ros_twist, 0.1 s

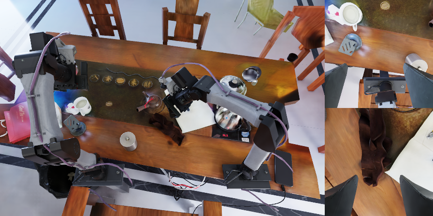R 248 -14 161, 16 48 -86, 77 -60 -19, 64. L 270 384 320, 48 1 -88, 1 -100 0, 87. Camera -155 37 915, 49 1 -87, 0 -100 -1

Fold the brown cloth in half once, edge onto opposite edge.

right_twist: {linear: {x: 0.003, y: -0.002, z: 0.005}, angular: {x: -0.02, y: -0.01, z: -0.05}}
right_gripper: {position: 0.065}
left_twist: {linear: {x: 0.000, y: 0.000, z: 0.000}, angular: {x: 0.00, y: 0.00, z: 0.00}}
left_gripper: {position: 0.087}
